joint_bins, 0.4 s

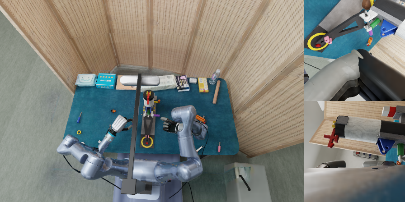R joints 112 -76 105 121 104 77 -183, 339 -96 249, 59 79 17, 21 6 -98, 30, tips -10 101 120, -23 123 145, -29 85 92, -45 83 82, -60 78 70. L joints -28 -90 7 -95 101 92 16, 302 105 212, 20 -77 -60, 69 -33 65, 17, tips -3 95 111, 16 110 141, 19 65 66, 34 65 59, 50 71 53. Camera -83 -48 1322, 46 2 -89, 5 -100 0

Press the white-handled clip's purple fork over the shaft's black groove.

119 133 142 144 123 139 160 79 128 128 128 128 128 128 128 128 128 128 128 128 128 128 128 128 128 128 128 128 128 128 0 128 128 128 128 128 128 128 128 128 128 128 128 128 128 128
